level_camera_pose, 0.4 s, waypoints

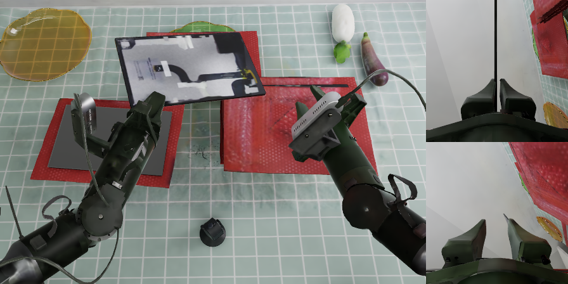R 153 558 358, -23 23 94, -55 77 -32, 32. L -104 530 341, 30 15 94, -25 97 -8, 5. Camera 813, -2 89 45, 100 2 0
R538640339477523594445577468032 L474632335530515594475597492005

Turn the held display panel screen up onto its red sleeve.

R533640332486503599474596494031 L494633337529515595474596493000
